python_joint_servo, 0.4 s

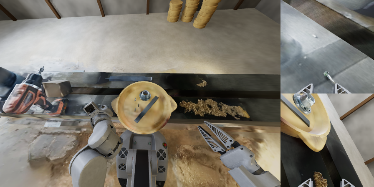R joints -122 -45 20 -115 -11 9 22, 274 -302 110, 85 39 -35, 50 -40 77, 33. L joints 71 -25 -5 -100 -14 52 62, 369 281 36, 50 50 -70, 70 -71 0, 23. Base. Camera 215 3 563, 45 4 -89, 4 -100 -2
right.servo_j([-2.136, -0.781, 0.347, -2.011, -0.187, 0.153, 0.385])
right.gripper.move(0.033)
left.servo_j([1.231, -0.442, -0.080, -1.751, -0.246, 0.911, 1.087])
left.gripper.move(0.023)
base.move(0.000, 0.000, 0.000)

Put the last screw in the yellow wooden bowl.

left.servo_j([1.219, -0.435, -0.089, -1.740, -0.255, 0.910, 1.084])
left.gripper.move(0.024)
